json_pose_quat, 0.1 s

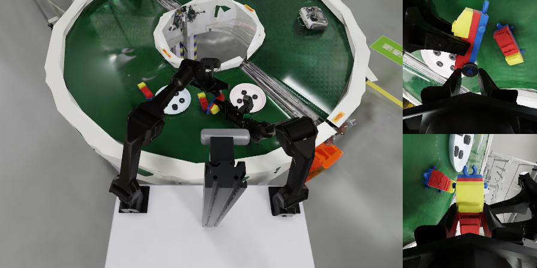R 402 -34 103, 72 67 -21, -2 32 95, 31. L 441 -28 137, 28 -39 -88, 32 90 -29, 27. Camera -191 30 936, 47 0 -88, 3 -100 1
{"right": {"position": [0.402, -0.034, 0.103], "rotation": [0.321, 0.219, 0.746, 0.540], "gripper": 0.031}, "left": {"position": [0.441, -0.028, 0.137], "rotation": [0.173, 0.136, 0.959, -0.177], "gripper": 0.027}}

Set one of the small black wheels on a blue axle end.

{"right": {"gripper": 0.015}, "left": {"rotation": [0.172, 0.136, 0.959, -0.177], "gripper": 0.016}}
